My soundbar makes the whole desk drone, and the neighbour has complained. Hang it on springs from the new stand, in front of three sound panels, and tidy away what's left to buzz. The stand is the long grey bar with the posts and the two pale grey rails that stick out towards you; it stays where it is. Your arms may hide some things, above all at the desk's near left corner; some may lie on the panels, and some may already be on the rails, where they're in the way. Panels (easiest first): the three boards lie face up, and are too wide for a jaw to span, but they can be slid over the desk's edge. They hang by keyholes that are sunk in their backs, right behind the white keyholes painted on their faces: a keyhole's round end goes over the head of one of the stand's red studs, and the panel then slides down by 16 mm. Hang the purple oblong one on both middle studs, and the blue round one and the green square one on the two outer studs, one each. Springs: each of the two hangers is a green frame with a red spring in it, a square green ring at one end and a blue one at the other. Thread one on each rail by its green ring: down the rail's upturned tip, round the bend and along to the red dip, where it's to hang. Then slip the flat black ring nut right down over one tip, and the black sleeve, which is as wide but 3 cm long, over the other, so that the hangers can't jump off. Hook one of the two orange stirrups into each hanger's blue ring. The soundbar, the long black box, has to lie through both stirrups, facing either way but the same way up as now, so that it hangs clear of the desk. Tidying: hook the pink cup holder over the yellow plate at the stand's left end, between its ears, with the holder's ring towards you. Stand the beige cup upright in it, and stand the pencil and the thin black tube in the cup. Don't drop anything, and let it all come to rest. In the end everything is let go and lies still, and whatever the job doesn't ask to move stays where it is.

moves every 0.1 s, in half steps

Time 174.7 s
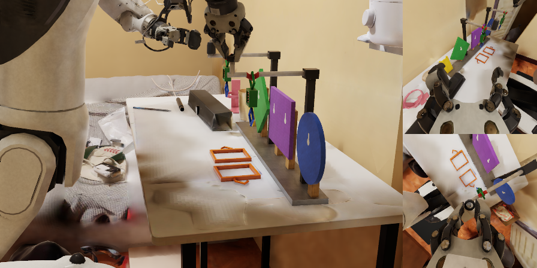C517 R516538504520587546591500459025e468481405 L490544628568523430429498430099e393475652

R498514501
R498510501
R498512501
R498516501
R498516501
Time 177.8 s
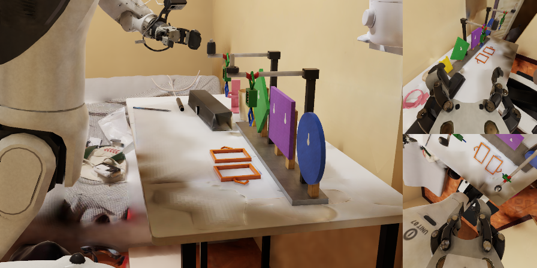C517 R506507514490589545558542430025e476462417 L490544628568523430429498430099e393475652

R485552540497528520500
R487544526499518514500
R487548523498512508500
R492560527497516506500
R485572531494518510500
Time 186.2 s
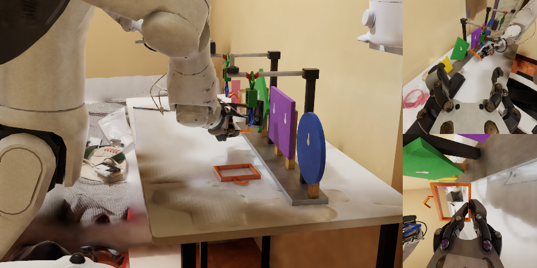C517 R522597576543546577494587451006e488515468 L490544628568523430429498430099e393475652

R515488478534504495495
R513492474523502496495
R509496479515502499495e488522475
R506494485512500500495e491518480
R506496485512502500495
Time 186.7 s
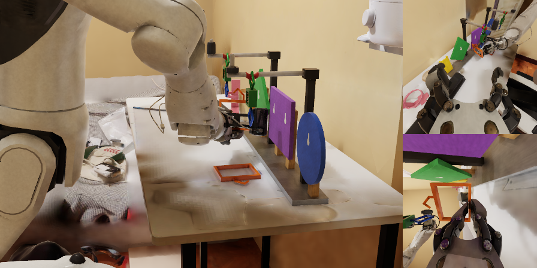C517 R525595571545530584495595469006e486520462 L490544628568523430429498430099e393475652

R507494487511502499495
R504496486509500500495
R503496489506500499495
R503500494
hold
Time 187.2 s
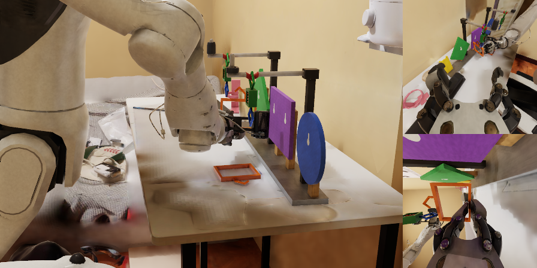C517 R525594569546525585496596474006e485522460 L490544628568523430429498430099e393475652

hold
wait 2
R488498502
R477498504
R466500505
R469502501500498500495
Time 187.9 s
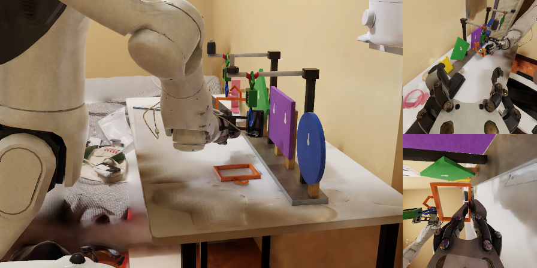C517 R522593570546524585497597475006e485522460 L490544628568523430429498430099e393475652

R478502501
R484506500
R486508499
R481510499
R487512501
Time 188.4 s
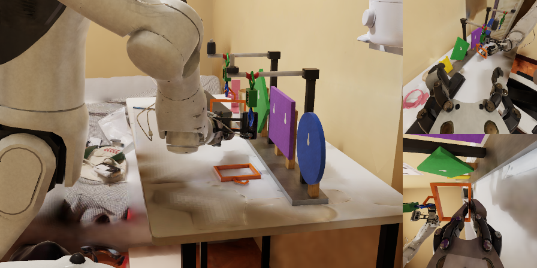C517 R518594570546524586497597475006e484523460 L490544628568523430429498430099e393475652

R489514501
R494514501
R496510500498498501520
R497504499497498499520
R500502500499500498515
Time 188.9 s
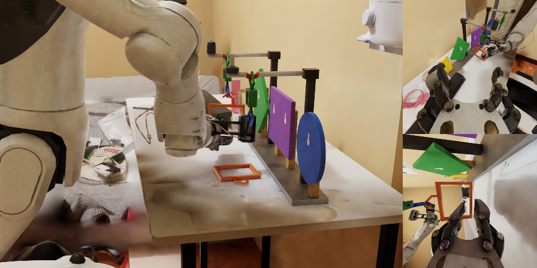C517 R517596570545525586497597474022e484524460 L490544628568523430429498430099e393475652

hold
hold
hold
hold
hold
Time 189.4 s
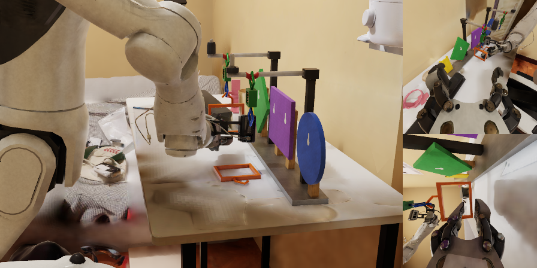C517 R517596570545524586497597474023e484524461 L490544628568523430429498430099e393475652

hold
hold
hold
hold
hold
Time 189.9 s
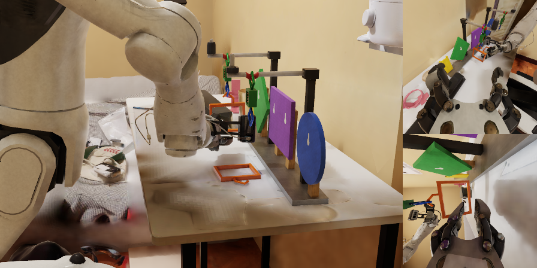C517 R517596570545524586497597474023e484524461 L490544628568523430429498430099e393475652

hold
hold
hold
hold
hold
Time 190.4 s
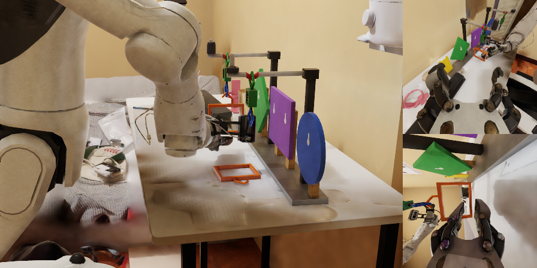C517 R517596570545524586497597474023e484524461 L490544628568523430429498430099e393475652

hold
hold
hold
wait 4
R488494479 L493518479496492500493
R477488458 L488538457488484500493
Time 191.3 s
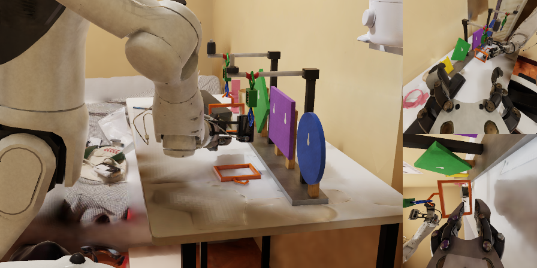C517 R516596567546524586497597474023e484523459 L491546626571521433432498427096e393475652

R482490462 L481538460490490503486
R482490467497496499500 L482536455492492502486
R477486462494494494500 L488540449491486500486
R476488452492494493500 L481550437488486502486
R482490467495496496500 L485534456492492502486
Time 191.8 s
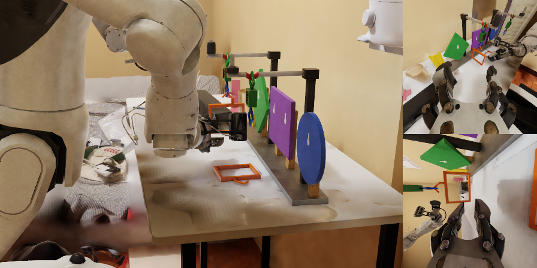C517 R510594558543526586502595470023e486518450 L487555614579516440441492420072e398477653

R481490469492492493540 L487534455495496503486
R475490463489488488540 L493540449496492502486
R475488454487488484540 L487548434495492503486
R483492468490492490540 L488534454495496503486
R483490468490492490534 L490534453497498504486
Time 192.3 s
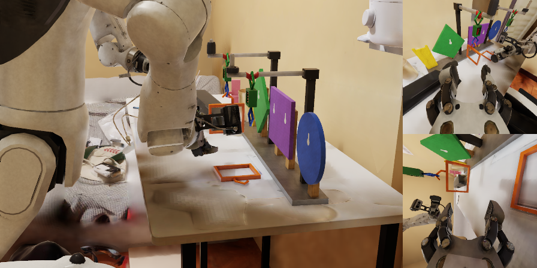C517 R504592549539530587514591462086e487512443 L486564603582515445446489416048e408482655

R478488460490490485520 L494540448501496502486
R476488452487490484507 L490546432500496504486
R484492467491494489500 L493532454500498504486
R486488467493494488500 L495530453500502504489e525530495
R482488455491492484500 L499538448504500503493e532540492
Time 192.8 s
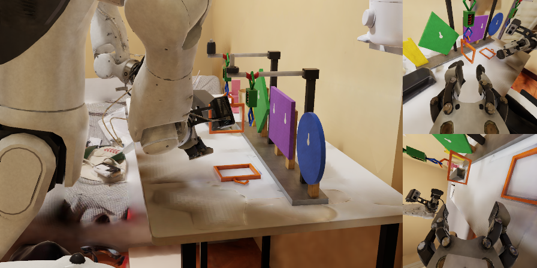C517 R499589540536533587529585456100e487506437 L486573591584517448449490415026e419489654

R480486447488492482500 L499544436505500504500
R487490464491494489500 L498530455
R488488466493494488500 L502526453505502504500
R485484456492494482500 L507534446509504504500
R484484445491494480500 L506536433509506504500
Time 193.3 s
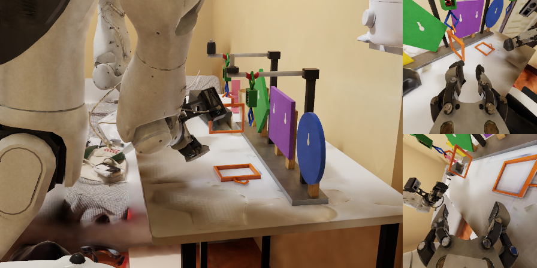C517 R495586529536535587545575452100e486500430 L486582578582524448448494415025e428498650

R489488463495496487500 L504526454506504503500
R492488461495496487500 L506524453507506505500
R489484451494494481500 L511532446513508507500
R491484441493496479500 L516532434515510506500
R492488461495498487500 L512520455509508504500e517520486
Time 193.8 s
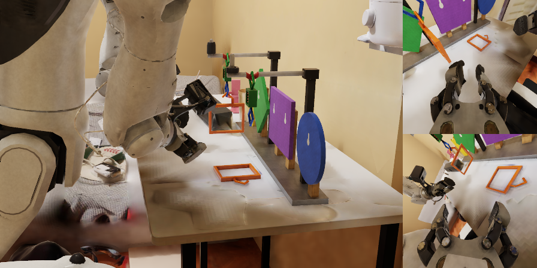C517 R492583517537533587558565450100e483494422 L488590565577533446443499418025e437504646

R495486457496498484500e478484464 L513518454512510505500e518514488
R494478444495496478500e470478455 L517528447518512508500
R497482436495498478500 L520522437516514509500
R499478436496498477500 L521516443516516509500
R501478431497498474500 L519516448518516508500
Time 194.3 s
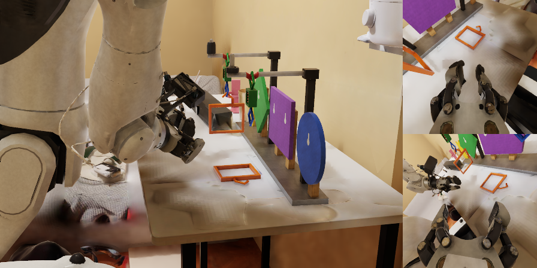C517 R490578503540529587572550451100e476490414 L492597553567549444434506425025e446506640

R502478433495500475500 L520512453517516506500
R505480431496500477500 L519510455516516509500
R510476431500500475500 L519508460516516509500
R512478427499502473500 L521506459516516509500
R515478428500504475500 L519506464516516509500
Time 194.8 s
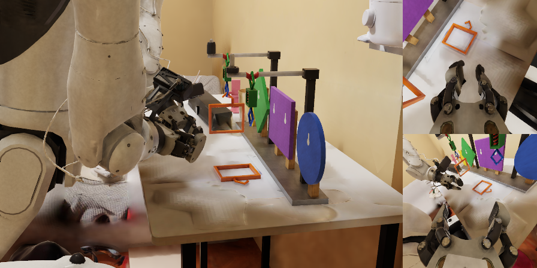C517 R491572486545520587581532451100e468485406 L496600542554563444423510437025e457503633

R518476429501504477500 L520502466516516509500e534486474
R520476428500502475500e453490469 L522502470516516509500e531486474
R515486453499502485500e460494474 L520496478509510504500
R520484453501506486500 L519496480509510504500
R522476445503504480500 L515502478514514508500
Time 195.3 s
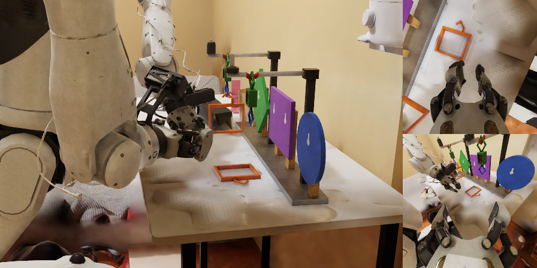C517 R495567472549511587585518450100e459483400 L499602537542574447416511447025e465499627

R525476429502504478500 L523496471516516509500
R518484454501502486500e453504478 L519494480510510506500
R521486454502504487500e444510474 L520492482509510504500
R531476444505508484500 L518496483514512508500
R536474437503508480500 L524490478514514508500
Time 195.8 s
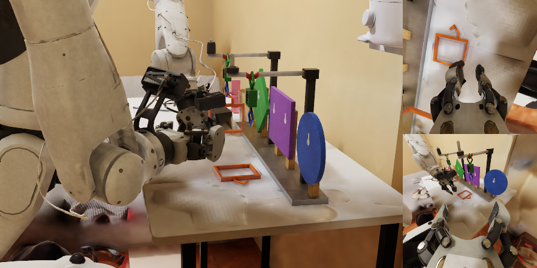C517 R500562458552501585585507448100e450485395 L502601532530583452409509459025e472495619

R524482457501504486500e457514485 L521492484508510507500
R519486464503504489500e453518485 L520492487510510506500
R523482462503506489500 L517492489511512508500
R519486464501504490500 L519488485510512506500
R516488471502504492500 L518492490510508506500
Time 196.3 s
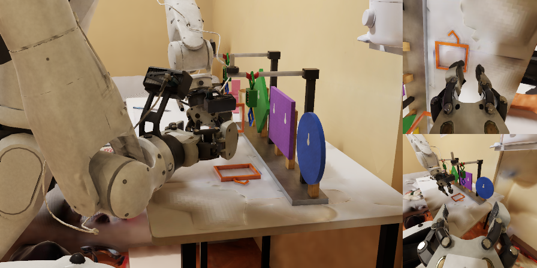C517 R505558449555494584584500445100e444487393 L506600529519589458405505468025e476491613

R512494480502502495500e484512495 L515492490507506505500
R506498490e477512495 L515492490507508505500
R503498494 L513494491507508505500
L515492490506506503500
L511494491505506504500
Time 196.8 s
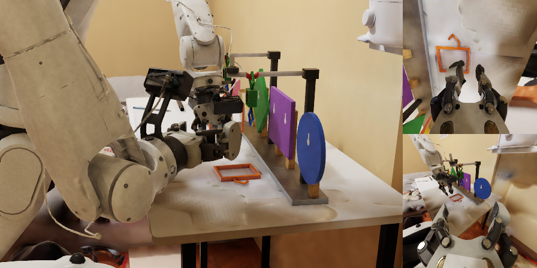C517 R506558447555493583583498445100e441489393 L508599527512592463403502475025e479489607

L511494491505506504500
L512494493506506503500
L511494491506506503500
Re487506498 L508494493
Re487506498 L505496497
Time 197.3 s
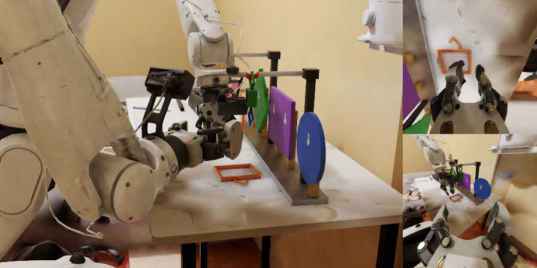C517 R506557447555493583583498445100e440489392 L510598526507594466402500479025e480488603

hold
hold
hold
L501522497
L501540497501502502500
L495538498
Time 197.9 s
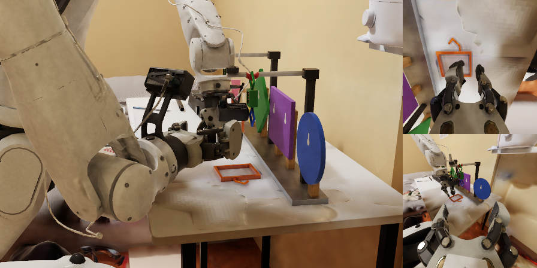C517 R506557447555493583583498445100e440489392 L510602525507594467402500479025e480491601

L497532499
L499530498
L497530499
L497526499
L496520500
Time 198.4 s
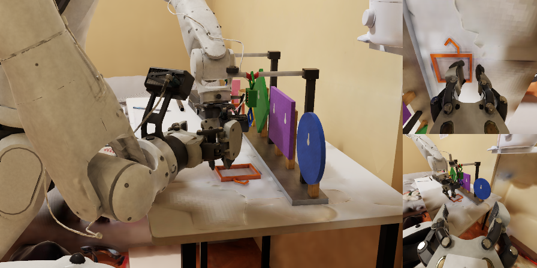C517 R506557447555493583583498445100e440489392 L510608525507594467402500479025e480495598

L496512502
L498510501
L497512499
L496514500
L496514500
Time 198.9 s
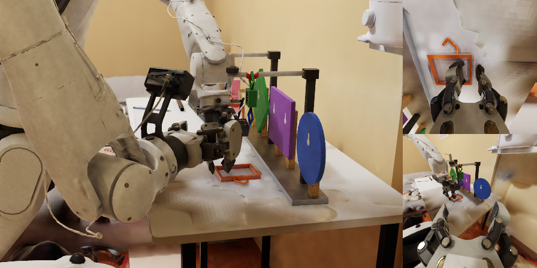C517 R506557447555493583583498445100e440489392 L510610525507594467402500479025e480497598

L497514499
L497510499
L498506501500502500476
L498504501500502500476
L496504500500500500487
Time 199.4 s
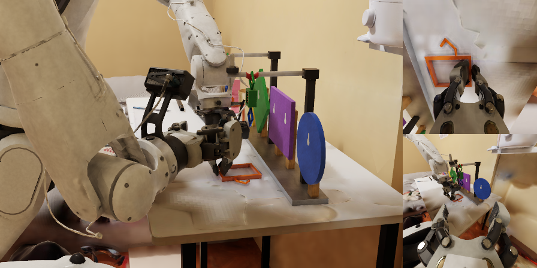C517 R506557447555493583583498445100e440489392 L511611525507594467402500480005e480498597

L496504500500500500495
L496504500500500500495
L496504502500500500495
L496504502
L496504500
L496504502
L496504502
L496504502
L496504502
L496504500
L496504502
L496502502
L496502502
L496504502
L496504502
L496502502
L496472500
L496442500
L502436471490502494495
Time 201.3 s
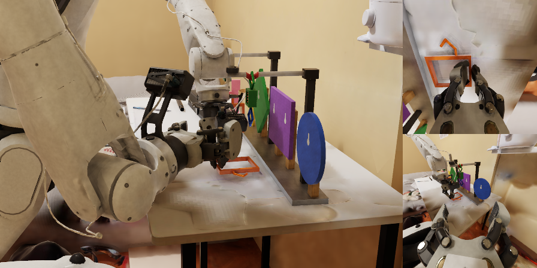C517 R506557447555493583583498445100e440489392 L510605524507594466402500480005e480494599

L501448444479504491495
L493468449482504492495
L492480448480502488495
L489486435472500486495
L487492452479500491495e490532510
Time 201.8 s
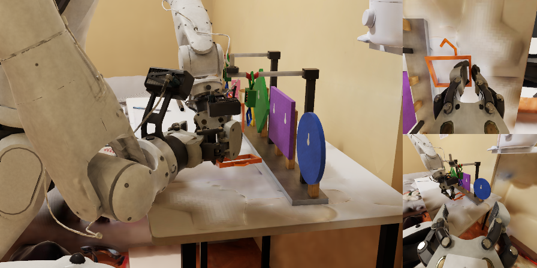C517 R506557447555493583583498445100e440489392 L508599509515584448402506482005e479495601

L484492459479500491495e487534514
L485488449470498487495
L478488448466498484495
L480490459466496484495
L480490468467494486495
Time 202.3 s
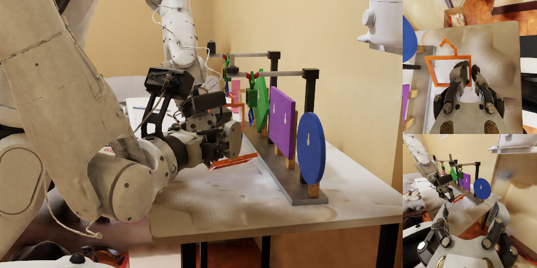C517 R506557447555493583583498445100e440489392 L505595497527564428404515477005e475505604

L482490476466494489495
L484488484466494489495
L491488491466492489495
L495486498466494492495e460552519
L498486501464494492495e459552516
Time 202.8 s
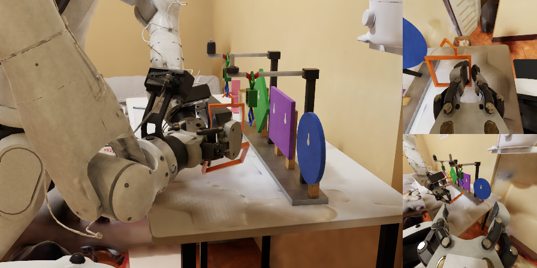C517 R506557447555493583583498445100e440489392 L502590493536534413407516468005e468516608

L506484511463492495495
L507482512464494497495
L512480518463498500495
L516480521463500500495
L523478526464500501495
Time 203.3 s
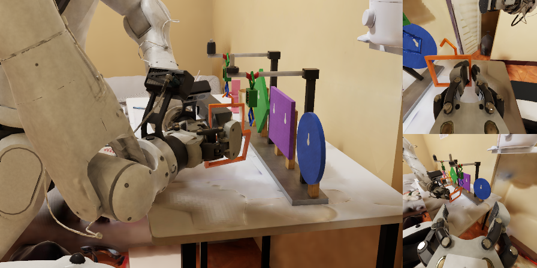C517 R506557447555493583583498445100e440489392 L504584497537502407407505463005e461525608

L522476524465500503495
L518486515480498502495
L509500504
hold
L502496499
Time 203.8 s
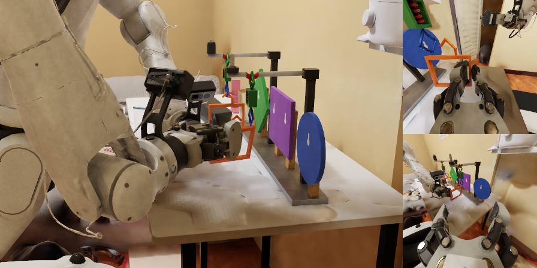C517 R506557447555493583583498445100e440489392 L506582499538492408407500462005e459528606

L502496499
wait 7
L512500505
L523500508
L531500510501498497495
L527498508
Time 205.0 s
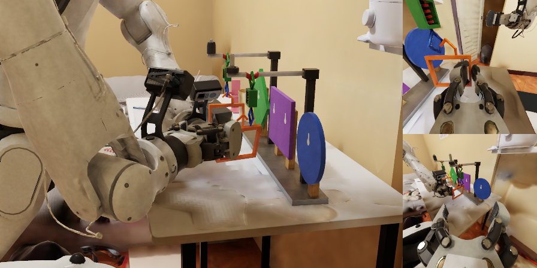C517 R506557447555493583583498445100e440489392 L510582501538492408408500462005e459528606

L518498504
L514502504
L512506505
L510508506
L505504502
